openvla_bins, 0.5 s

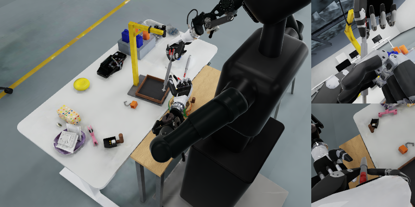R 72 -199 1211, -44 89 12, -53 -36 76, 10, tips -15 129 190, -16 167 199, -26 128 150, -48 134 143, -69 139 137. L 77 -128 1215, -56 -77 30, 58 -11 80, 25, tips 57 132 191, 60 180 201, 60 135 146, 80 139 136, 101 145 128. Camera 1143, 0 -62 -78

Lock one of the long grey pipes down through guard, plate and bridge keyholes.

128 128 128 128 128 128 0 128 128 128 128 128 128 128 128 128 128 128 128 128 128 128 118 117 132 128 130 128 79 128 128 128 128 128 128 128 128 128 128 128 128 128 128 128
